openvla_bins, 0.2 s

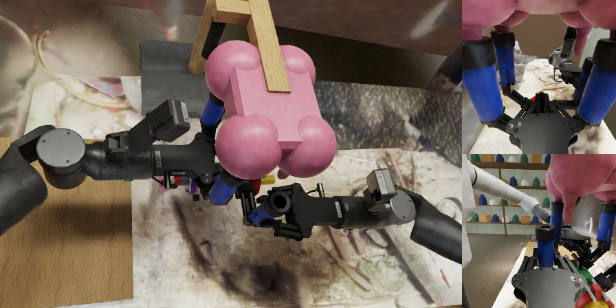R 55 88 574, -90 -7 -43, -11 -92 38, 30. L 8 11 614, 93 1 37, 16 90 -42, 8. Camera 707, 28 -44 -85

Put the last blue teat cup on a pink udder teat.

127 123 131 102 128 121 0 128 128 128 128 128 128 0
